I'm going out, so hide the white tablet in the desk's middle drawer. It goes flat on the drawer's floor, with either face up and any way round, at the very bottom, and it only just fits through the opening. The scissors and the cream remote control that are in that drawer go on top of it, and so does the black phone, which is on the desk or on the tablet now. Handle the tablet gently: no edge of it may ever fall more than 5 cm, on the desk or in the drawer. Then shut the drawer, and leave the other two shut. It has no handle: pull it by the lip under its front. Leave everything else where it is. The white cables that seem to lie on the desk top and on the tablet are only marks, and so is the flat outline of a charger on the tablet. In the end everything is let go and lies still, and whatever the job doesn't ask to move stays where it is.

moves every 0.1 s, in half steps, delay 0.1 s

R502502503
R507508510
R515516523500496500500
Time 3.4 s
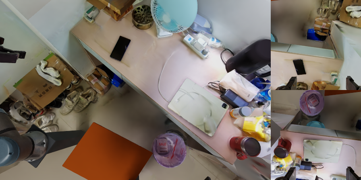C577 R557613211527588539416501554088 L402615312524588540415499553088

R526528540
R534542559499492498500
R541558581499490498500
R540574603499488498500
R538590625499486498500
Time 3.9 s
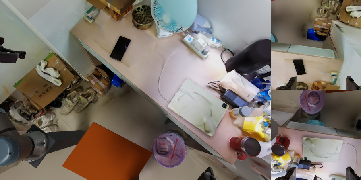C577 R561619219526588540414502551088 L402615312524588540415499553088

R526606647499484498500
R512624669501482497500
R492640686501480497500
R465656699502480496500
R464624657502484496500
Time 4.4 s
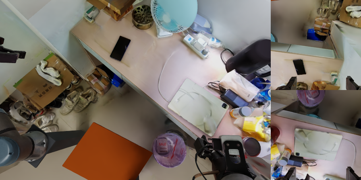C577 R564636242523588542410503543088 L402615312524588540415499553088

R440634661502484496500
R413646664504482495500
R380666675505480497500
R397636638503484498500
R370648637506484498500
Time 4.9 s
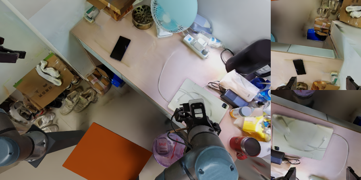C577 R555655265521587545407504536088 L402615312524588540415499553088

R344656630506484498500
R369626599506486498500
R342638598506484498500
R316648588509484499500
R349618565506486498500
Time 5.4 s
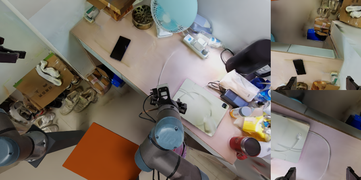C577 R535676283518585549404504528088 L402615312524588540415499553088

R325630557507486500500
R309636543507484500500
R287644531510484501500
R327614519508488502500
R322614505508486502500
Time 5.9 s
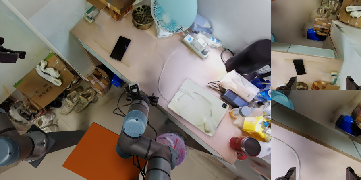C577 R508696292514583554402503521088 L402615312524588540415499553088

R324608490508486502500
R319608479508486502500
R323604469509486503500
R337594462508488505500
R360580460507490503500
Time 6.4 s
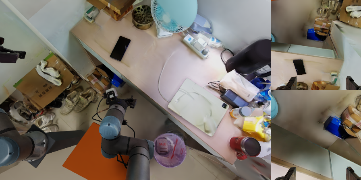C577 R481712291510580559401502514088 L402615312524588540415499553088

R388564463505492504500
R420546468504494502500
R448530479
R471518488
R486510493
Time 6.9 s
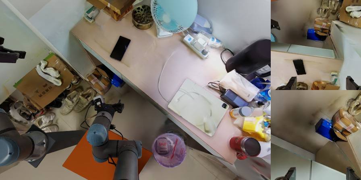C577 R465721286506579561400500510088 L402615312524588540415499553088

R492506495
R496504498
hold
hold
hold
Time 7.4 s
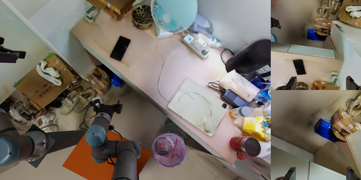C577 R464722286506579561400500509088 L402615312524588540415499553088

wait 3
R502500506
R504506521506500501500
R511512546513500501500
R519522573522500500500
R527534597529502500500
R535546613536502500500
R543560622543502501500
R549574620549502499500
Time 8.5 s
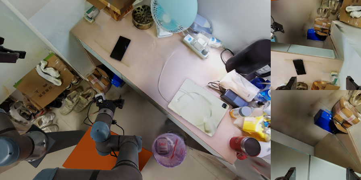C577 R467727299506570571401498510088 L402615312524588540415499553088

R556586609554500498500
R558596589557500496500
R560604563559500495500
R558610534561500494500
R555610505559502492500
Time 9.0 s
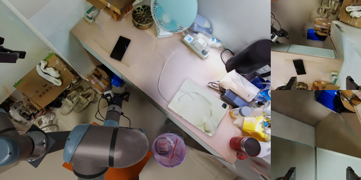C577 R475741313506547588400496509088 L402615312524588540415499553088

R550608477557502492500
R542602454551502491500
R534594438546502489500
R525582432540500491500
R519566433532500491500
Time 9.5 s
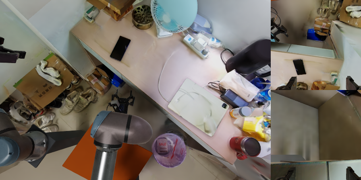C577 R482756309509521597400498509088 L402615312524588540415499553088

R513548446524500494500
R508530464517500496500
R506516480511500498500
R503508491
R502504496
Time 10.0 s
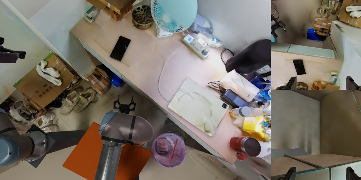C577 R483762302509511599400500509088 L402615312524588540415499553088

hold
hold
hold
hold
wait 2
R505500511506500498460
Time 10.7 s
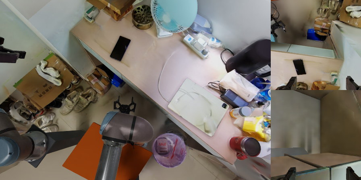C577 R483762302509510599400500509088 L402615312524588540415499553088

R510502522515500497460
R513504532522500498460
R517506537527500497490
R519506540529500498460
R520506542531500497460
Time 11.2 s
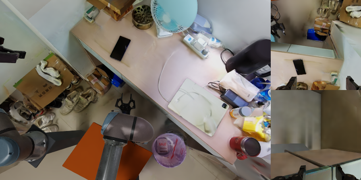C577 R485763305509502600400500509052 L402615312524588540415499553088

R520506542534500497460
R520506542534500497460
R522504541534500497466
R524502541531500497482
R526502540531500497492
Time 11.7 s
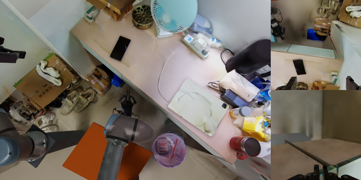C577 R488764313509483598400500509007 L402615312524588540415499553088

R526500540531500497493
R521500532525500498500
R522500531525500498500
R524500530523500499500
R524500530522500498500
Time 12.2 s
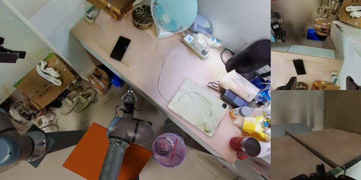C577 R492764318509469595400500509000 L402615312524588540415499553088

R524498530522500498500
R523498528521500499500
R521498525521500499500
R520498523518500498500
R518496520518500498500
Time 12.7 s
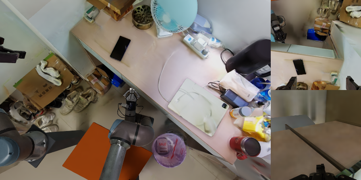C577 R495763322508459591400500509000 L402615312524588540415499553088

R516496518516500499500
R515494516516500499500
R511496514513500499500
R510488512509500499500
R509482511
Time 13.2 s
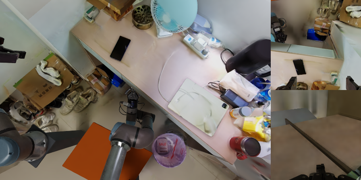C577 R498762325508451587400500509000 L402615312524588540415499553088

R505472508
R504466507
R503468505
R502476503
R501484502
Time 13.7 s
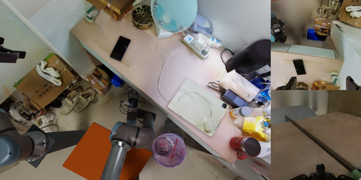C577 R499759325508450586400500509000 L402615312524588540415499553088

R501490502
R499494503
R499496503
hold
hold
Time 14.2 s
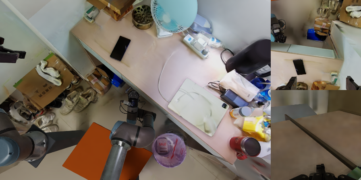C577 R499758326508450586400500509000 L402615312524588540415499553088

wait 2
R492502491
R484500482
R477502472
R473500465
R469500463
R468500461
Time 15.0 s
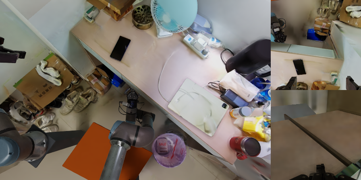C577 R496758323508450586400500509000 L402615312524588540415499553088

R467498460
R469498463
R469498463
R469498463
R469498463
